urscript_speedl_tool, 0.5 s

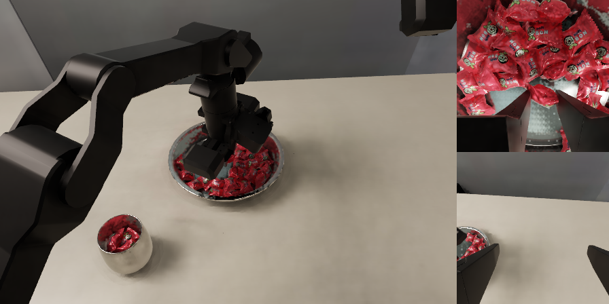R 262 155 381, -8 63 77, 99 1 10, 86. L -14 422 417, 6 99 12, -47 14 -87, 22. Camera 464, -2 70 71, 100 3 0

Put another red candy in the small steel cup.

speedl(in_tool([0.000, 0.000, 0.000, 0.00, 0.00, 0.00]), a=5) # right
rq_move(0) # right
speedl(in_tool([-0.003, 0.012, -0.025, 0.00, 0.00, 0.00]), a=5) # left
rq_move(205) # left
